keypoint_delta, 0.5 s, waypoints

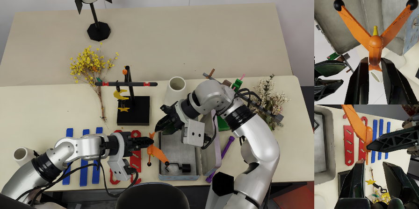R 7 653 260, -62 75 -22, -76 -65 -6, 21. L -28 694 244, 78 57 26, -62 76 20, 13. Camera 864, 0 89 46, 100 1 0

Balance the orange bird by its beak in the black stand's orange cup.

R499499500497496501504502501 L499488487504496499496509496
